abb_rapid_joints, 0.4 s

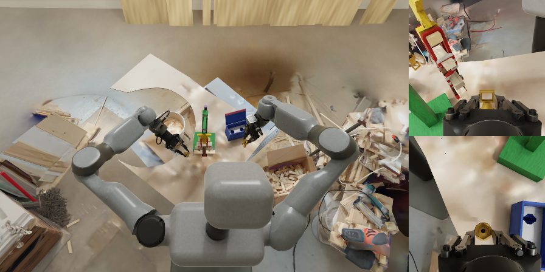R joints 63 53 -113 88 44 -2 -63, 496 -186 90, -6 18 -98, 90 43 3, 31. L joints 141 39 -94 -83 -51 -27 76, 411 132 115, -38 -67 -64, -78 60 -17, 27. Camera -119 35 1295, 47 0 -88, 0 -100 -1
T_ROB_R: MoveAbsJ [63.4,52.5,-113.3,88.1,44.0,-1.7,-62.9], vmax, fine, tool0;
T_ROB_R: g_MoveTo 30.7;
T_ROB_L: MoveAbsJ [141.0,39.2,-93.9,-82.7,-50.9,-26.8,76.0], vmax, fine, tool0;
T_ROB_L: g_MoveTo 26.9;

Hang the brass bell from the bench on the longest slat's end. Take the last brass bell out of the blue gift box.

T_ROB_R: MoveAbsJ [59.9,50.9,-114.9,87.7,41.9,0.4,-60.0], vmax, fine, tool0;
T_ROB_R: g_MoveTo 0.0;
T_ROB_L: MoveAbsJ [148.7,44.1,-91.0,-68.4,-68.4,-24.9,79.2], vmax, fine, tool0;
T_ROB_L: g_MoveTo 0.0;
